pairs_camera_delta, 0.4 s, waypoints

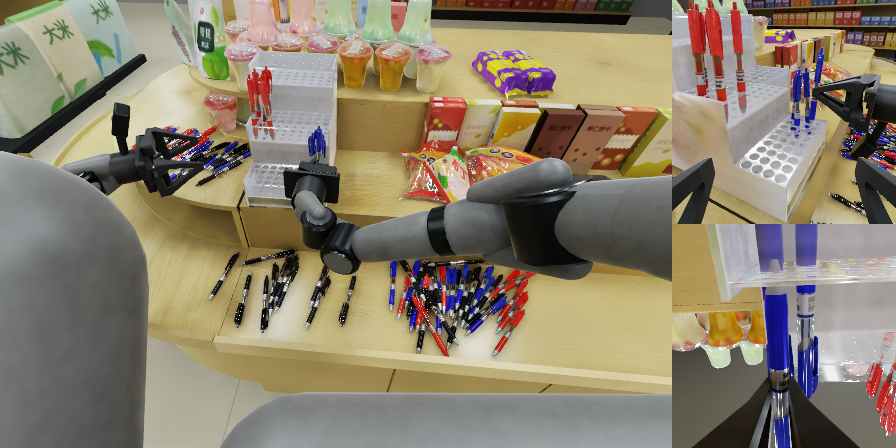R -35 -130 675, 12 -71 70, -99 -12 5, 9. L -270 -134 631, 93 -27 27, 38 67 -64, 90. Base. Camera 663, 0 -70 -72

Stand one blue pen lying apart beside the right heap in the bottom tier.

R: position x=+2 y=-1 z=-1 rotation rx=+0.0 ry=+0.1 rz=+0.0 grip=-9 | L: position x=+0 y=+0 z=+0 rotation rx=+0.1 ry=+0.0 rz=+0.0 grip=+1 | base forward=+0 left=+0 turn_left=+0.3
